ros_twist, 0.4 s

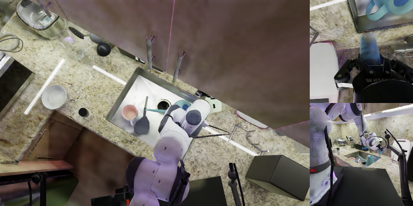R 632 -498 111, 43 -50 -75, 76 64 1, 66. Camera 344 -139 1372, 23 -3 -97, -17 -99 0

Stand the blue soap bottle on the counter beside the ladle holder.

twist: {linear: {x: -0.001, y: 0.000, z: -0.004}, angular: {x: 0.00, y: 0.00, z: 0.00}}
gripper: {position: 0.026}
